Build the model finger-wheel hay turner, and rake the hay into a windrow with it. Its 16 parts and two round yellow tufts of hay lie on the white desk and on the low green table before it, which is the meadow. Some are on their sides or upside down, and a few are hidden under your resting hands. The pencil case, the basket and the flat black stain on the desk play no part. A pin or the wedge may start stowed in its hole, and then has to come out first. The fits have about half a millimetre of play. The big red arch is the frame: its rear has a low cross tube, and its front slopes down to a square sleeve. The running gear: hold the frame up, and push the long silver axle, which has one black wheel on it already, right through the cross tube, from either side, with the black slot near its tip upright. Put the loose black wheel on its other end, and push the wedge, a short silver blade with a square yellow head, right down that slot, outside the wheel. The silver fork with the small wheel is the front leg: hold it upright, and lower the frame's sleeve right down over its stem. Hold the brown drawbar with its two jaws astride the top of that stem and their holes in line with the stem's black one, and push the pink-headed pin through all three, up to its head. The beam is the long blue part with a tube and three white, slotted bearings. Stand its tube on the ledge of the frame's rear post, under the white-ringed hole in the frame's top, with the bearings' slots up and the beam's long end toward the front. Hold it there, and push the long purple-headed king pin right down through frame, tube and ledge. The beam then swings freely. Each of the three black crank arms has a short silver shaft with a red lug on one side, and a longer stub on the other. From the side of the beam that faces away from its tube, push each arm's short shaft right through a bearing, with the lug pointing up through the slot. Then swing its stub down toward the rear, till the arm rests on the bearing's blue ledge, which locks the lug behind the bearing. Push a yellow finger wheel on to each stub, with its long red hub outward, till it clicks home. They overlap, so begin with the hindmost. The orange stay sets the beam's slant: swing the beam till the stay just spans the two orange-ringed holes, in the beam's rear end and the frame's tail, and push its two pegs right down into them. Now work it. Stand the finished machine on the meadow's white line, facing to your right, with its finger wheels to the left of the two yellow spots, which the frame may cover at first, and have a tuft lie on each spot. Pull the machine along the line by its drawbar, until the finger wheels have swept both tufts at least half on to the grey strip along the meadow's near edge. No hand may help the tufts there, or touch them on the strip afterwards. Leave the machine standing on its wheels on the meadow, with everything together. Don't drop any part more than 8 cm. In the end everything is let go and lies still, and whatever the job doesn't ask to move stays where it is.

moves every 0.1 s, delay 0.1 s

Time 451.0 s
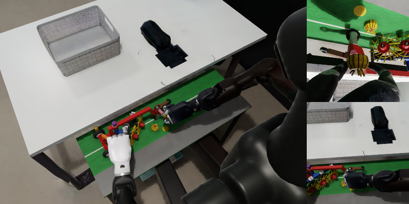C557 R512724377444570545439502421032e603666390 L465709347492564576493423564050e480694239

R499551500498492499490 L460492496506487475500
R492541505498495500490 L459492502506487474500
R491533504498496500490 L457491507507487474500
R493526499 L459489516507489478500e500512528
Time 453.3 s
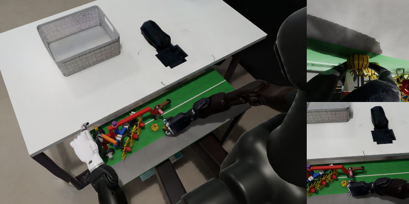C557 R511750378440571535449500414032e596680378 L438704352504552585433438541051e481699250

hold
hold
hold
R500501499500500500530
R500501499500500500530
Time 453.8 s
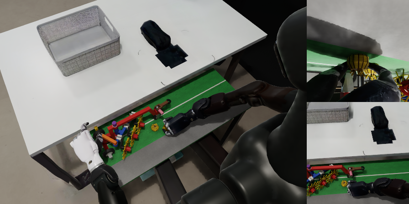C557 R511751378440571535449500414032e596681377 L438704352504552585433438541051e481699250

R500501499500500500521
R500500500501500500506
hold
hold
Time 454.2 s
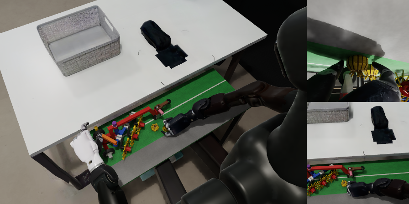C557 R511751377440571536449500414051e596681377 L438704352504552585433438541051e481699250

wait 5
R500487500
R500474500
R500461505499508505500
R501456514498518510500
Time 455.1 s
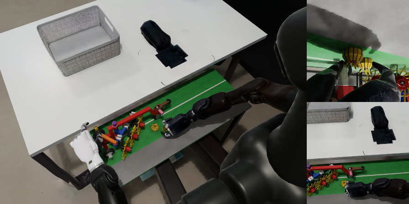C557 R510745375439571536448499415051e598679379 L438704352504552585433438541051e481699250

R505464513495524511500
R507474512493526511500
R508483508490527510496e525529477
R506486507488527509500e519534469
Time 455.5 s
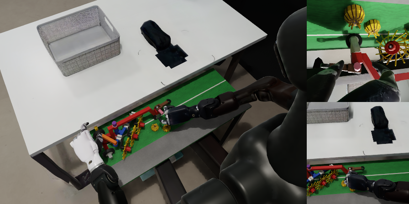C557 R509728383443562554423484438051e607680380 L438704352504552585433438541051e481699250

R507494502484526507500
R504497497483525506500
R499492500482525507495e493527465
R497490501481524507495e488527462
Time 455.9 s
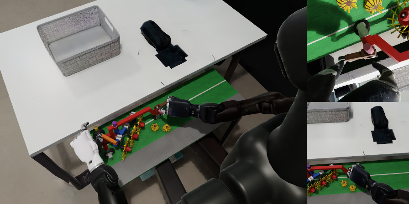C557 R511721391462569562408466482050e610691369 L438704352504552585433438541051e481699250

R497496497479522505495
R495499495478521504500
R494494500477521504500e471512470
R492492502476519504500e467509470
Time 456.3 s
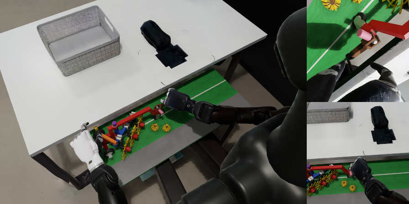C557 R513719396479583551411462525045e603697359 L438704352504552585433438541051e481699250

R490497496474517504500
R489500494473516503500
R489499500474515502500
R487497503474513503500e463489491
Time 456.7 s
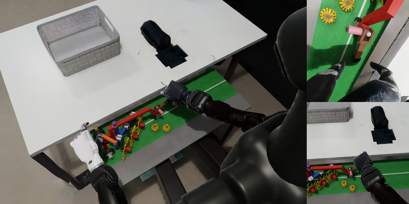C557 R513720396485596525421473556045e593698353 L438704352504552585433438541051e481699250

R487501503474511503500e464488493
R485508496474509502500
R485513494482504501500
R488515498491502501500
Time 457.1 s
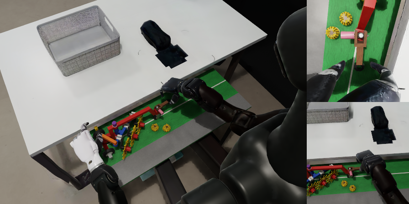C557 R510723398485599493433495574045e582694352 L438704352504552585433438541051e481699250

R493510498497501501500
R497504497
R498500498
hold
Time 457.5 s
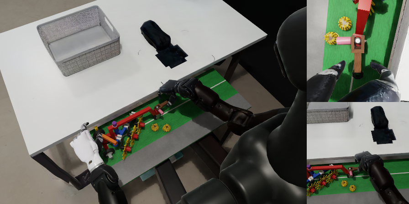C557 R508726398484598488434499575045e579692352 L438704352504552585433438541051e481699250

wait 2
R498505500
R497509500
R498510499
R498509499499499501500
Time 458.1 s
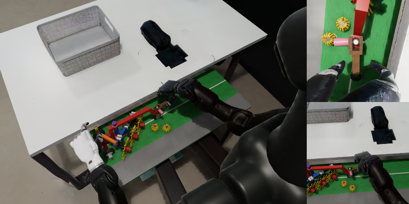C557 R507728398483598489434498575045e579692352 L438704352504552585433438541051e481699250

R498506499
R500506499
R499507499
R499508498
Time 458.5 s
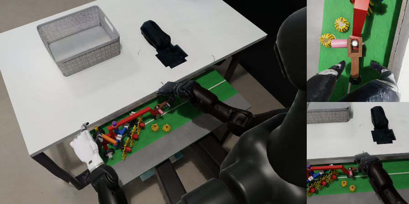C557 R507730398482598488434497575045e579692351 L438704352504552585433438541051e481699250

R500506498
R500503498499500500460e496500495
R499501499499500500460e496500496
R498501497499499500490
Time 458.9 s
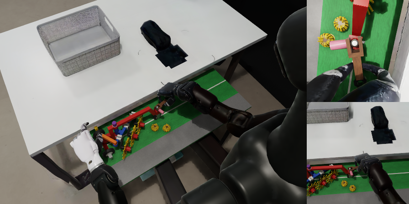C557 R507732398482598488435498576013e579693351 L438704352504552585433438541051e481699250

R498501497500499499491
R500501499500500499491
hold
hold
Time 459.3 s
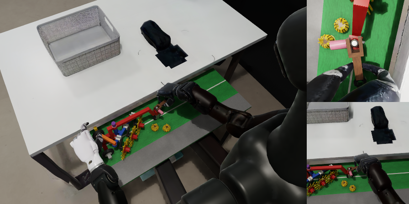C557 R506732398482598487434498575013e578692350 L438704352504552585433438541051e481699250

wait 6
R504501502
R508501505
R513500508500502500491
R516500510500504500491
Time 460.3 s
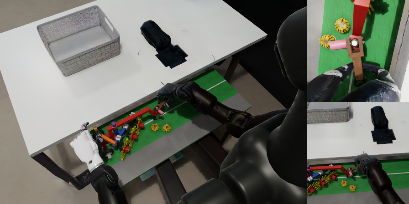C557 R507732398482598487434498575013e579693350 L438704352504552585433438541051e481699250

R519501512501506500491
R519501511501507500491
R520501511501508500491
R520501511500509500491
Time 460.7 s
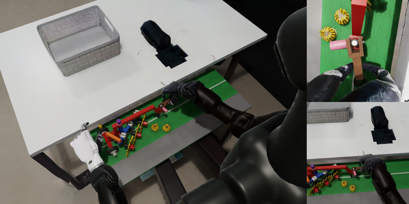C557 R513732401481597488440498580013e581695350 L438704352504552585433438541051e481699250

R520501511500508500491e504506491
R520501511501508500491e503506490
R516501507500506501491
R515501506500505501491
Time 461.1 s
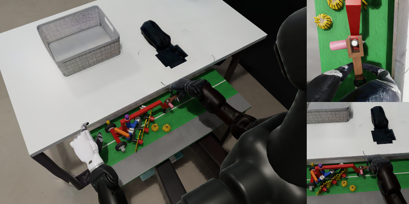C557 R521732406480598491450498587013e584696348 L438704352504552585433438541051e481699250

R517500509501504500491
R519500511
R521501513
R521501514e508503501
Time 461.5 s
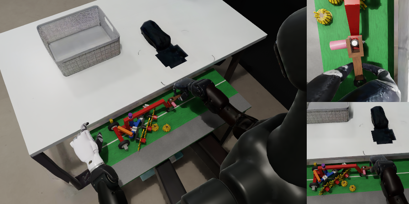C557 R525732408479597492453498588013e586698347 L438704352504552585433438541051e481699250

R521500514e507502501
R518500511
R517500510
R520500513
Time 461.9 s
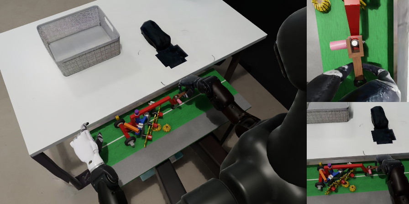C557 R532732412479597492453497588013e589698348 L438704352504552585433438541051e481699250

R522500514
R522500514
R521500514
R521499514
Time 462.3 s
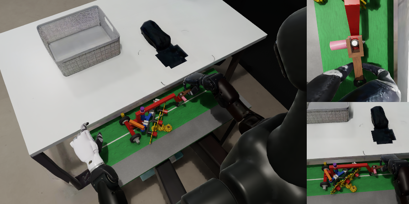C557 R538732415479597492453497588013e593699351 L438704352504552585433438541051e481699250

R521499514
R521500513
R521500513
R521499514
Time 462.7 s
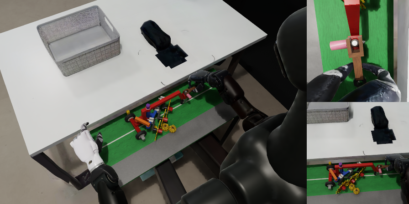C557 R545732420479597491453497588013e598699354 L438704352504552585433438541051e481699250

R521499514
R522499514
R521499514
R521499514
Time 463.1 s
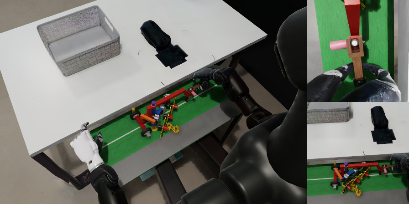C557 R550732423479597491453498588013e601699356 L438704352504552585433438541051e481699250

R521499514
R521500514
R521499514
R522499514
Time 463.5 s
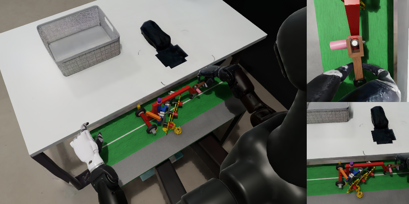C557 R556732427479597492453497588013e605698358 L438704352504552585433438541051e481699250

R521499514
R521499514
R521499513
R521499513
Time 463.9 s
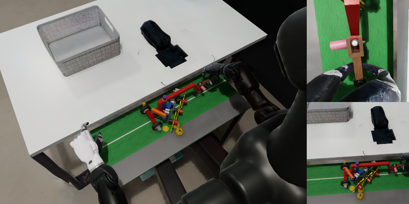C557 R563732431479597492453497588013e609697361 L438704352504552585433438541051e481699250

R521499514
R521499514
R522499513
R522499513e520493511
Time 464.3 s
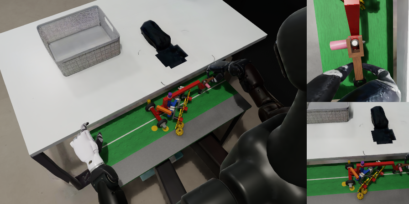C557 R569732435478597492453497588013e614696363 L438704352504552585433438541051e481699250

R522499514e521492511
R525498515
R526498516
R521499513
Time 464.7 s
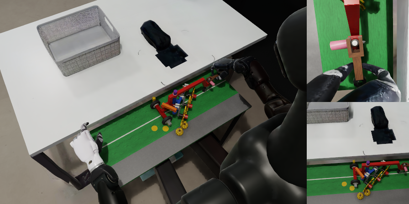C557 R575732439478597492453497588013e619694367 L438704352504552585433438541051e481699250

R514499509
R512499507
R511499507e514493507
R512499507e516493507
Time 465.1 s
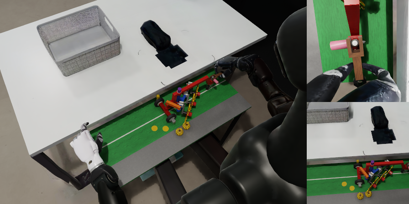C557 R579732441478597492453497588013e622692369 L438704352504552585433438541051e481699250

R514498508
R514498508
R510498507
R510498507
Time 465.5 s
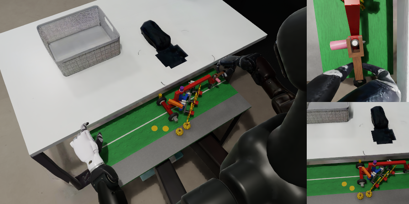C557 R582732443479597492453497588013e625690370 L438704352504552585433438541051e481699250

R508499505
R506499504e509495504
R503499502e508496503
R505498503
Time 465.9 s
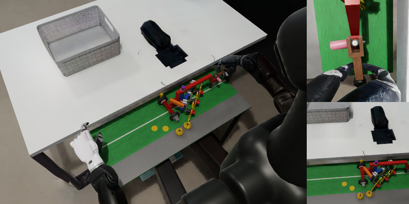C557 R583732444479597492453497588013e627689371 L438704352504552585433438541051e481699250

R504498503
R503499502
R502499501
R501499501
